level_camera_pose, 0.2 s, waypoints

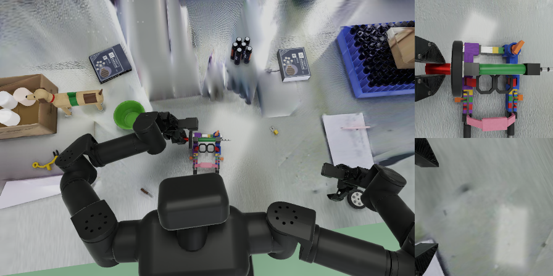R 530 1145 148, -7 100 2, 32 1 95, 104. L -114 1115 341, 27 96 0, -1 0 -100, 18. Camera 1224, -1 96 30, 100 1 0
R632786287493600502532501595104 L471779335527596500499500400018

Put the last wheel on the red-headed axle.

R657790276494600501534501594104 L471779335527596500499500400000
